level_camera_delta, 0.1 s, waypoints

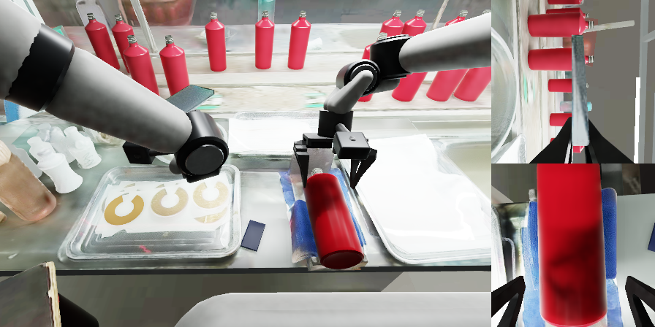R 157 355 307, -1 88 -48, -100 2 5, 88. L -141 287 432, -37 4 93, -1 -100 4, 9. Base. Camera 467, -1 70 71, 100 1 0

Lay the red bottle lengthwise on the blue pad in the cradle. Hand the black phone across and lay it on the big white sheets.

R499494505501502500501 L501499500499499500491 B499500500
